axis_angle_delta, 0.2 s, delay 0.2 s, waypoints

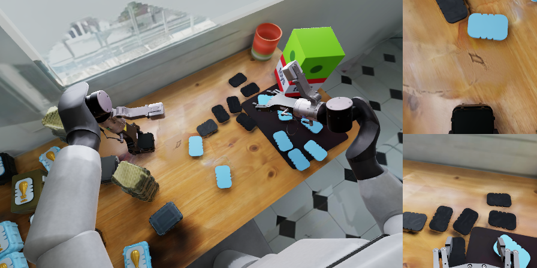R 465 -331 126, 79 22 -57, 25 -97 -2, 71. L 560 115 48, -9 -25 -97, -95 32 0, 62. Camera 181 80 772, 37 -21 -90, -48 -88 1

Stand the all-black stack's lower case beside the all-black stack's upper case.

left position: 0.0 0.1 1.0; rotation: 0.86 -0.28 -0.42 0.3; gripper: 3.9
